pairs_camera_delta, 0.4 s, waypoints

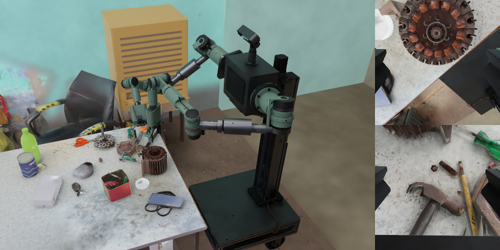R -262 73 2084, 16 99 7, -98 16 -7, 75. L -174 70 1894, 0 83 56, 42 -51 75, 75. Base. Camera 1343, 0 -83 -56

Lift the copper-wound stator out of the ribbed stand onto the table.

R: position x=-7 y=+30 z=-58 rotation rx=-10.0 ry=-13.7 rz=-6.3 | L: position x=+0 y=+0 z=+0 | base forward=+0 left=+0 turn_left=+0.0
